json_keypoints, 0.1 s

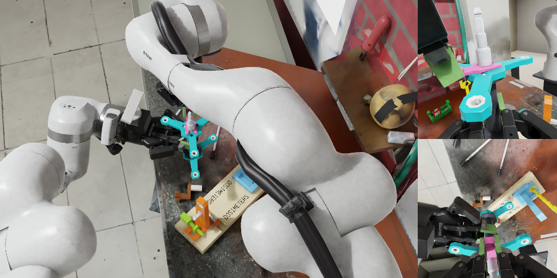R 622 -50 285, -25 3 -97, -12 -99 0, 16. L 580 -45 218, -50 -87 1, -87 50 0, 22. Camera 2 62 1208, 50 -13 -86, -25 -97 0
{"right": {"points": [651.9, -53.1, 401.0, 624.6, -32.2, 284.7, 620.2, -67.7, 284.9]}, "left": {"points": [640.3, 58.5, 217.9, 562.0, -34.9, 218.5, 598.7, -56.0, 218.5]}}

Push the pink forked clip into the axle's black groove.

{"right": {"points": [652.6, -52.3, 401.1, 626.2, -24.7, 284.7, 620.1, -73.7, 284.9]}, "left": {"points": [640.9, 58.8, 218.1, 572.3, -40.2, 218.7, 589.8, -50.3, 218.7]}}
